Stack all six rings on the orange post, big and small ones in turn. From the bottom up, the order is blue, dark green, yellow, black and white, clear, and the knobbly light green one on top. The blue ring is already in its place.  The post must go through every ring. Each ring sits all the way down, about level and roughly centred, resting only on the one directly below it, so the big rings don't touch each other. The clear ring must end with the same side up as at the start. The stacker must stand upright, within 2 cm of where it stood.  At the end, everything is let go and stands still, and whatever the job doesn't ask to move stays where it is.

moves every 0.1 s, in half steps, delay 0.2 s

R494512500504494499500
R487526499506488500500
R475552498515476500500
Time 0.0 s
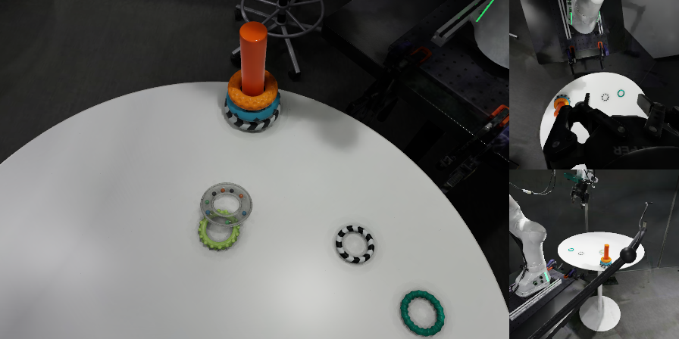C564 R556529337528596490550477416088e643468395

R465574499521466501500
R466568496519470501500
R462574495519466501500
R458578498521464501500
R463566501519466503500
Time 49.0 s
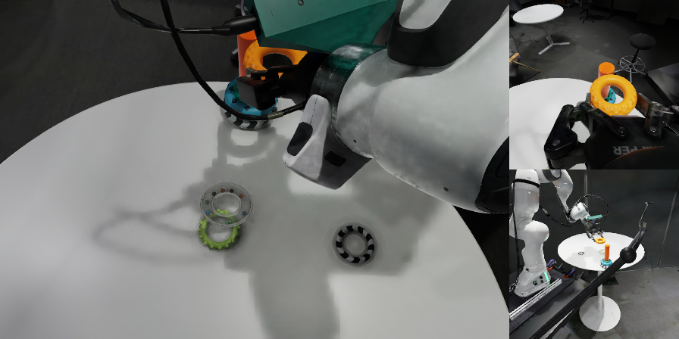C564 R510591335467560573592503540085e600477348

R476502552503496495490
R479506538
R481504530
R483502523
R485500520
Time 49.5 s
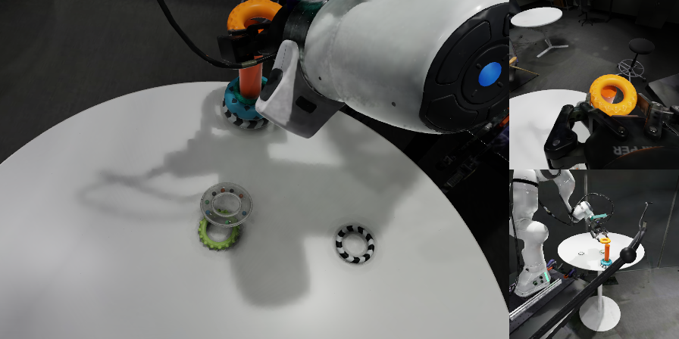C564 R505591346467559574592502540085e600475353

R486500518
R484502519
R485502520
R487502516
R491502513
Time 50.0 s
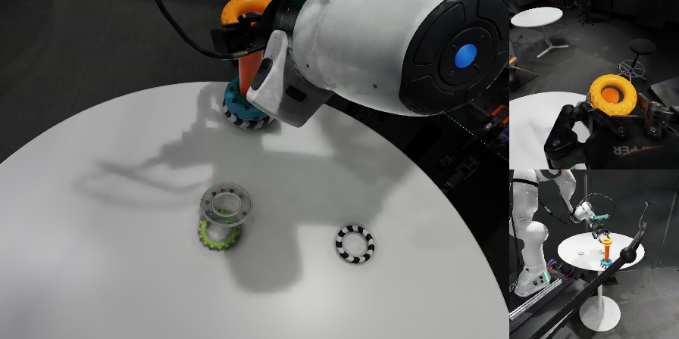C564 R503591348467559574592502540085e599475353

R493500506
R495500503
R495500503
R495500503
R495500503
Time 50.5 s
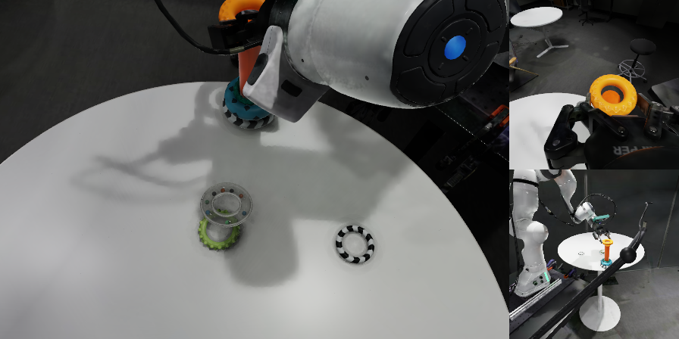C564 R502591349467559573592501540085e599475354

R497500503
hold
hold
hold
hold
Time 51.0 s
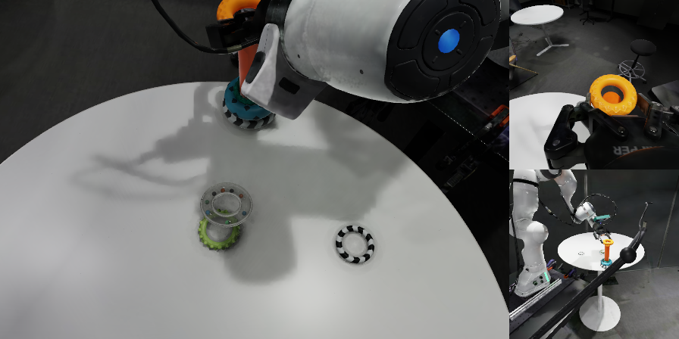C564 R502591350467560573591500541085e599475354

R501506498
R502512500
R502520500
R502526500
R500532500
R498536500
R498538499
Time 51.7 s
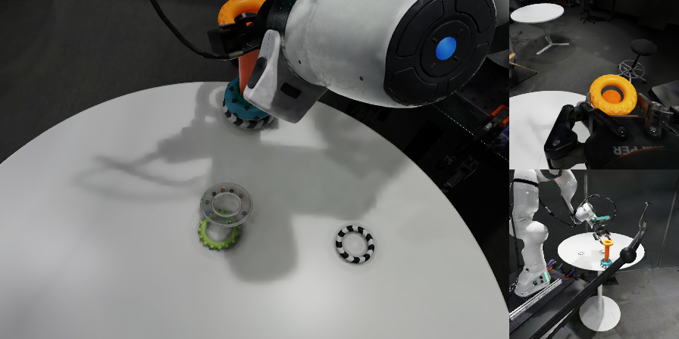C564 R502594350467560573591498542085e598476353

R496538499499504504490
R493548498499504504490
R491558496499504504490
R489568497500504506490
R489574497500504506490
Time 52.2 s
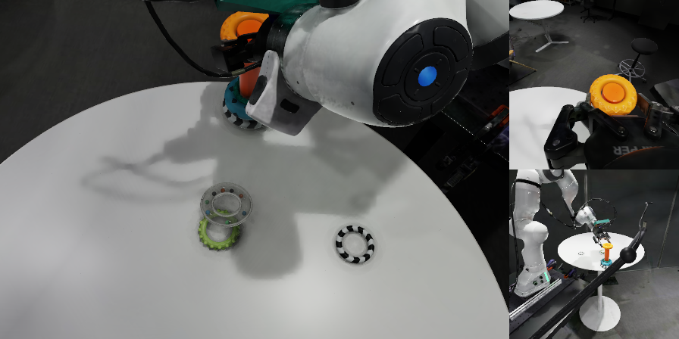C564 R502601350467560573590498543085e595479350

R487576497500504506490
R487578497500506506490
R485574498500506506490
R484568496500506506490
R484556496499504504490
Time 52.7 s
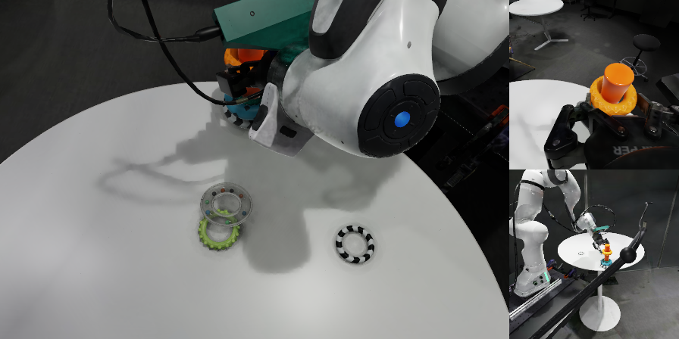C564 R503616350467560573590498542085e589485344

R487546497499504504490
R487538497500504506490
R489532499500504506490
R489528499498504507490
R491522498497504505490
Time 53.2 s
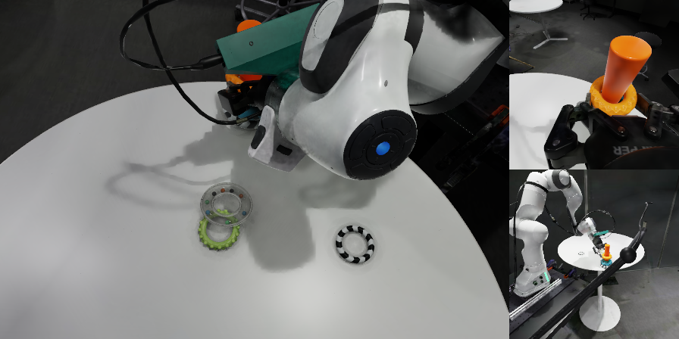C564 R503623350467560573590497543085e586489341

R491520498497504505490
R494520500499506504490
R494518500500506506490
R494518500500506506490
R494518500497504505490
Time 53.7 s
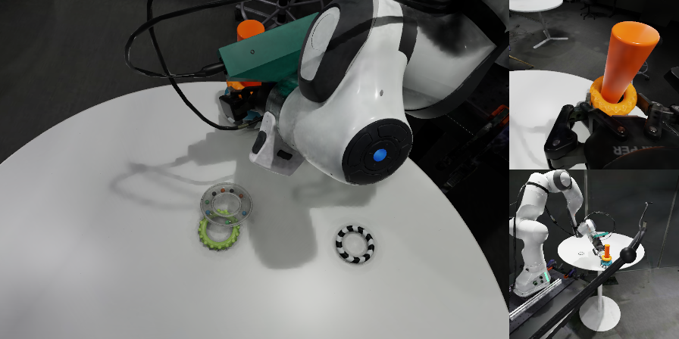C564 R503625350467560573590498543085e585490340

R493514498497504505490
R494510500497504505490
R494508500499504504490
R494506500499504504490
R494506500499504504514
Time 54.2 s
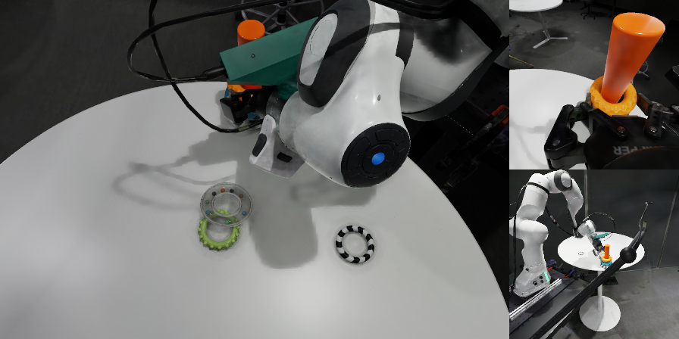C564 R503627350467560573590498543085e584491339

R494506500499504504500
R496504499
R498504499
hold
hold
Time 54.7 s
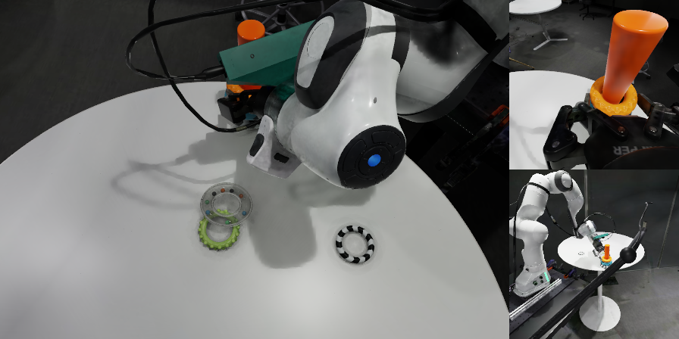C564 R502628350467560573591500541089e584492339

hold
hold
R500496502
R500496502
R500496502
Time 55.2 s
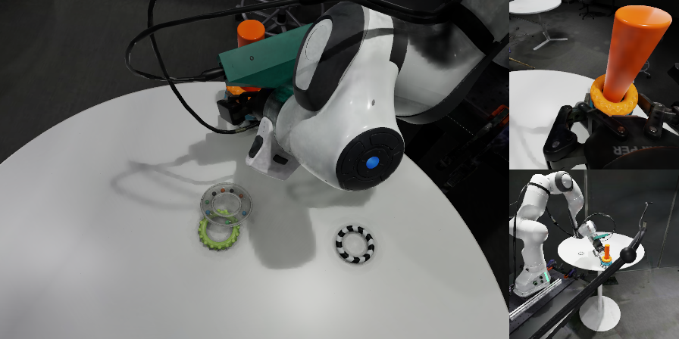C564 R502628350467560573591500541089e583492339

R500496502
R502496501
R502496501
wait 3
R508488483
R514480467
R529476443
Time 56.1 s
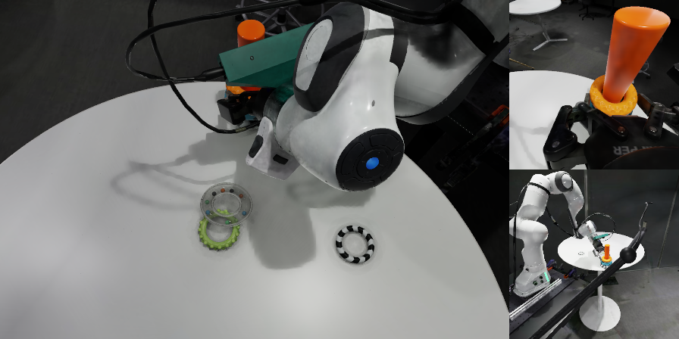C564 R502628349467559573591500541089e584492339

R543476425
R542482440
R550492436
R555500434
R560506429498506499500
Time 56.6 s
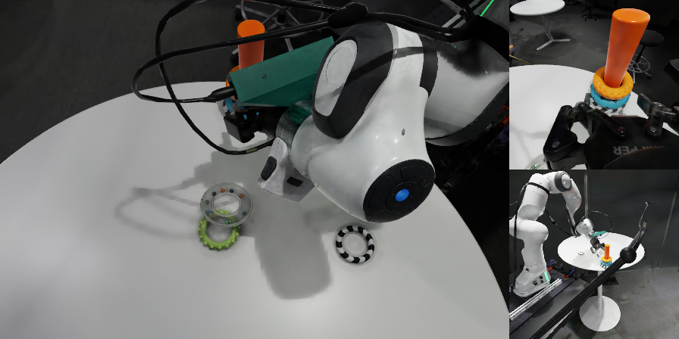C564 R506625339465559573590500543089e586492337

R564508420500506498500
R563512418
R563516416
R547518440
R545522441
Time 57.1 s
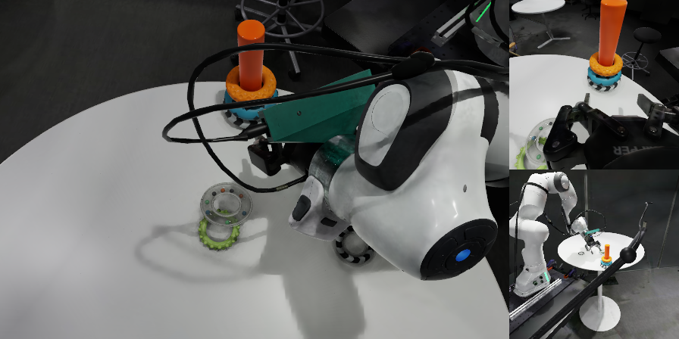C564 R516625325465559572590500543089e589492333

R546524439500506498500
R553524426500506498500
R545520441500506500500
R548520438502506500500
R551522433502506500500
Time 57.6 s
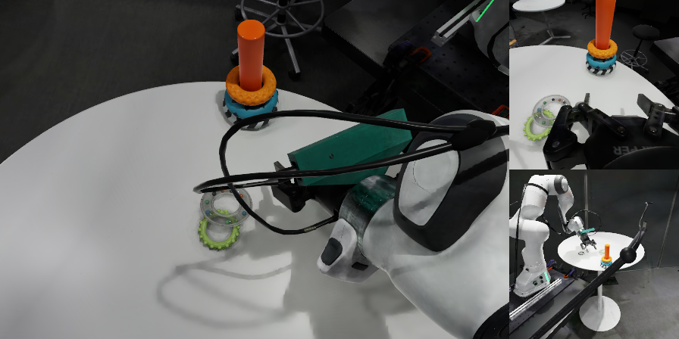C564 R524626313465560572590501543089e592495328

R557524423501506498500
R545522441500506498500
R546522439500506498500
R550522436501506498500
R555524426501506498500
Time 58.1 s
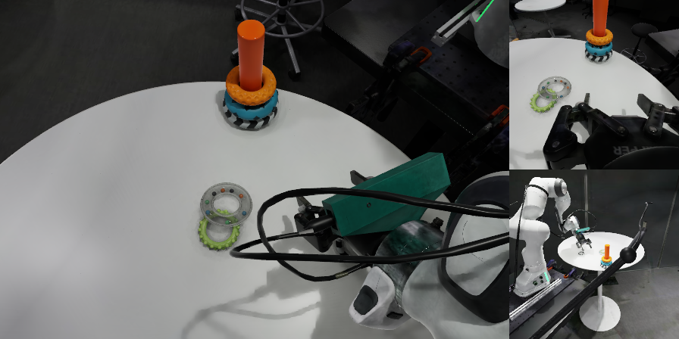C564 R532628300464559572590501543089e594500322

R547522440501506498500
R547524440501506498500
R544524445501506498500
R542522446501506498500
R540522448500506498500
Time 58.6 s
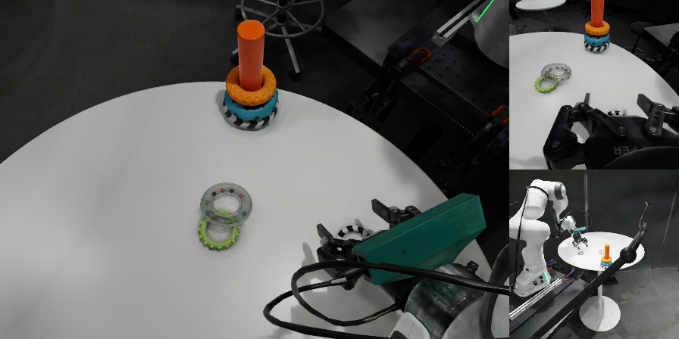C564 R538629290465559573590501543089e596504318

R536520456500506498500
R534520464501506498500
R530518472501506498500
R527518477501506498500
R526518479501506498500
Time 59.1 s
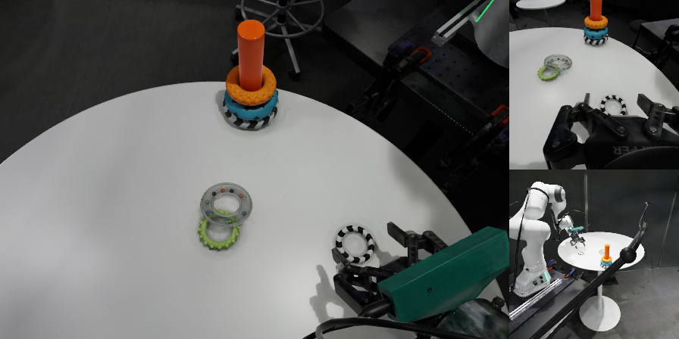C564 R542630283465559573590501543089e597508315

R526518479
R527518478
R526516481
R523516486
R520514491
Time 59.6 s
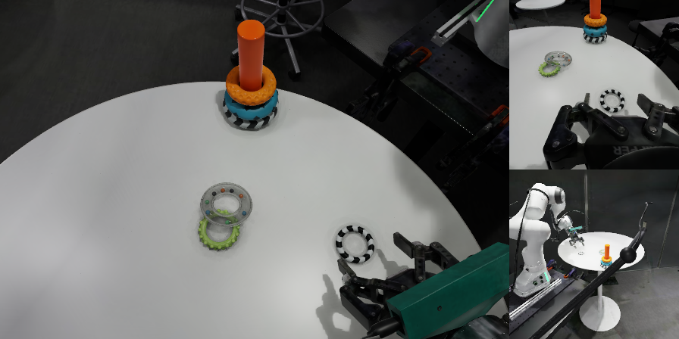C564 R544631280465559573590501543089e598510313

R517514496
R518514497
R518514497
R514512497
R508508498
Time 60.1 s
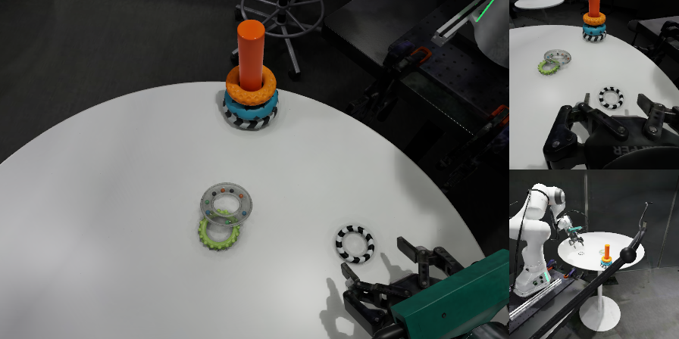C564 R546632279466559573591500541089e598511313

hold
hold
R496498501
R496498501
hold
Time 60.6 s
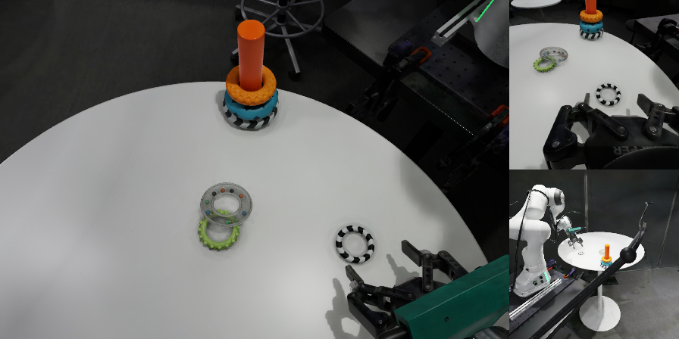C564 R547633278467559574591500541089e599513311

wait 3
R497512513
R492524525
R490524525
R489532530
R488534526
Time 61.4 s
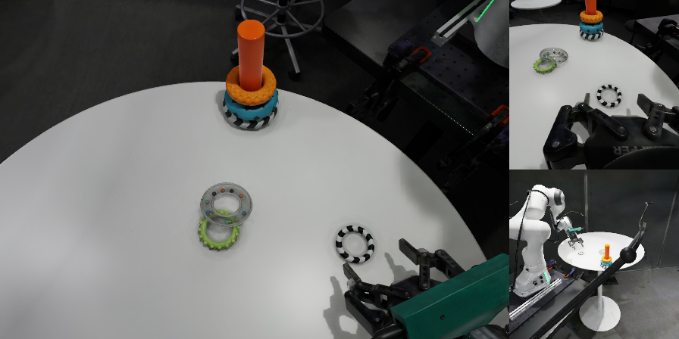C564 R546634280467558575592500540089e599513311

R488536526494498500500
R488528519492498500500
R490526517492498500500
R489524513494496500500
R491524513494496501500
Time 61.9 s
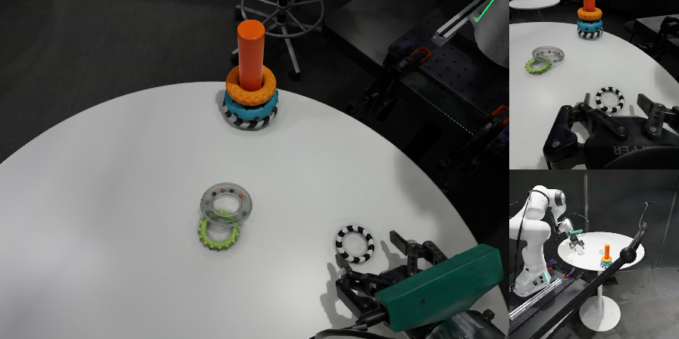C564 R545638284468558575592499539089e598514311

R490524511494496501500
R490526511494496501500
R490524509494496501500
R488522509494496501500
R489518507494496501500
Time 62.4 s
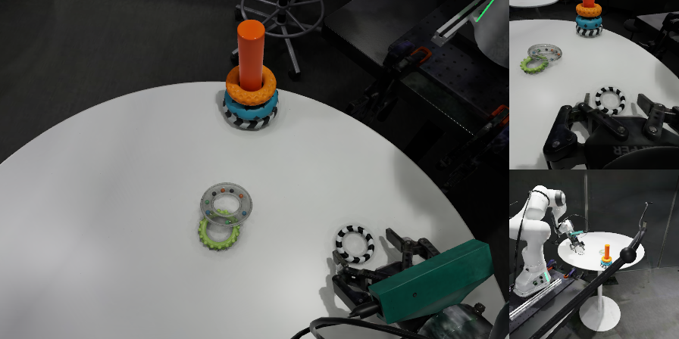C564 R545640285469558575592499539089e597515311

R489514505494496501500
R491512504494496501500
R490510502494494501500
R490510502494494501500
R490510502496494501500
R493506504497496503460
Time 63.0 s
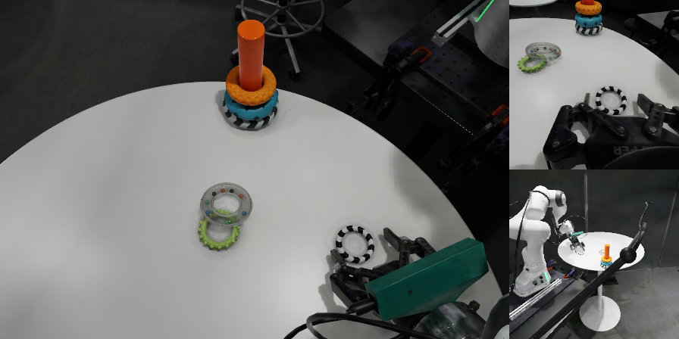C564 R544642286468559574592499540089e597515311

R495502503498498500460
R500498502498498500460
R502496500498500500460
R504496499498500500460
R504498501500500500460
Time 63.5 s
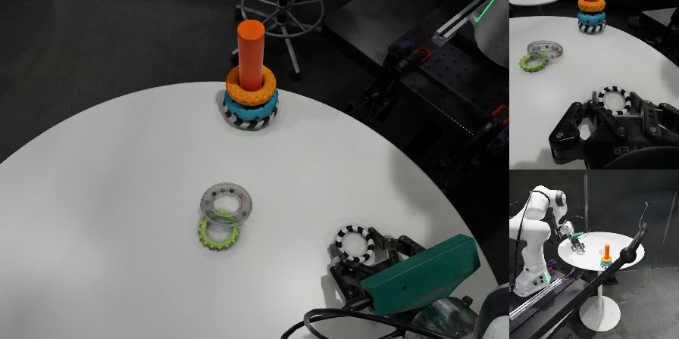C564 R543643286467559573591501541060e596515312

R502498501500500500460
R502498500500500500460
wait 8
R500478502
R499456502
R488430519
R478410537
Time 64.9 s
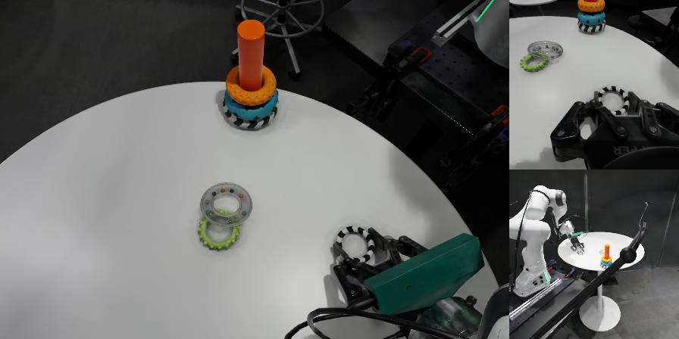C564 R543642286466560573591501541060e596512313

R461398572
R447392598
R437390617505498497490
R434394622503498495490
R435398618501496496490
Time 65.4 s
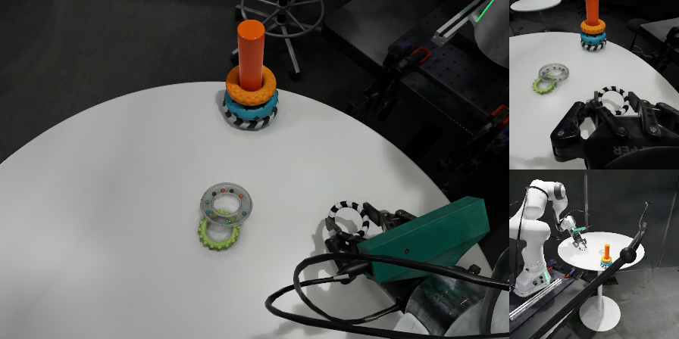C564 R534623299467559574592503539060e597499323

R439400615500496494490
R440400612501494496490
R440400611499494496490
R439400609499494496490
R437400607499494494490
